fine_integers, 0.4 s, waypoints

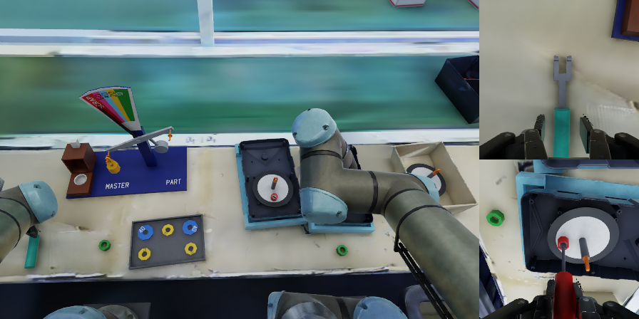R 323 -326 147, 3 -56 -83, 100 6 0, 22. L 242 525 53, 0 0 -100, 19 -98 0, 43. Camera 4 1 799, 53 -5 -85, -3 -100 4
32272,-32551,14689,18250,19334,-5576,2228,24154,52525,5295,31230,2979,-24,4271

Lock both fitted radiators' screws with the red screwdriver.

32730,-32620,14679,22878,15009,-6985,36,24129,52512,5301,31234,2990,-42,4203
